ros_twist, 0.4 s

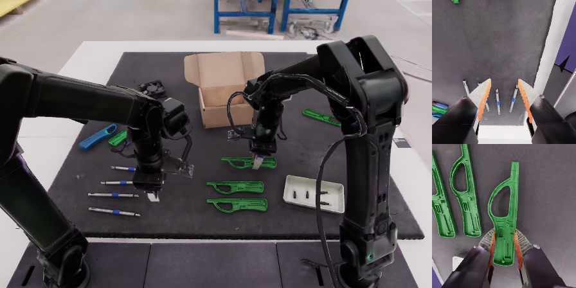R 327 -121 40, -5 14 -99, 100 -5 -6, 31. L 203 138 74, 1 1 -100, -100 7 -1, 46. Camera -220 -7 623, 73 0 -69, 0 -100 -1

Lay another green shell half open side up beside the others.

right_twist: {linear: {x: -0.016, y: 0.047, z: -0.051}, angular: {x: 0.00, y: 0.00, z: 0.09}}
right_gripper: {position: 0.000}
left_twist: {linear: {x: -0.034, y: 0.139, z: -0.009}, angular: {x: -0.01, y: 0.00, z: -0.04}}
left_gripper: {position: 0.040}
